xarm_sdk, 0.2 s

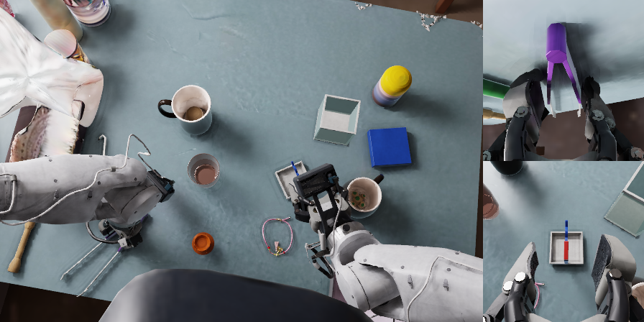R 389 -100 119, 70 47 -54, 56 -83 -1, 63. L 228 259 13, -28 20 -94, -58 -81 1, 39. Camera 189 -6 1039, 23 4 -97, 17 -99 0
right.set_servo_cartesian([388.6, -99.9, 118.8, -179.3, -57.5, 33.3])
right.set_gripper_position(442)
left.set_servo_cartesian([228.0, 258.8, 12.6, 179.7, 20.0, -35.9])
left.set_gripper_position(276)

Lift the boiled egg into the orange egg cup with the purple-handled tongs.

right.set_servo_cartesian([388.7, -99.8, 118.8, -179.4, -57.6, 33.4])
right.set_gripper_position(453)
left.set_servo_cartesian([227.7, 258.9, 25.0, 179.8, 19.9, -35.9])
left.set_gripper_position(245)
